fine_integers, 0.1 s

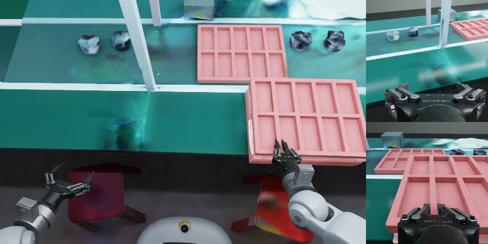R 431 -339 123, 84 -1 -54, -1 -100 0, 16. L 308 348 181, 80 -20 -56, -25 -97 -2, 102. Camera 141 -18 1024, 37 3 -93, 3 -100 -2
43088,-33935,12336,27524,-157,14936,1563,30762,34790,18069,26665,-3482,14177,10180

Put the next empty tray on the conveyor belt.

46554,-32180,12617,27428,-214,15079,264,30762,34790,18069,26665,-3482,14177,10180
